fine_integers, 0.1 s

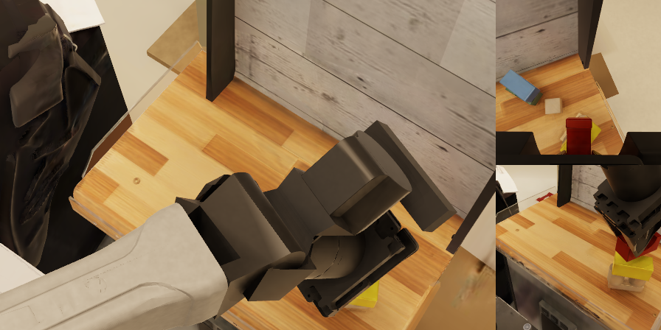R 232 -94 112, 53 -22 -82, -38 -93 0, 28. Camera -16 -172 819, 37 27 -89, 59 -81 0
23203,-9358,11150,28388,-5592,8861,2788

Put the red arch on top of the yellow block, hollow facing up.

23312,-9457,9990,28504,-5597,8603,0
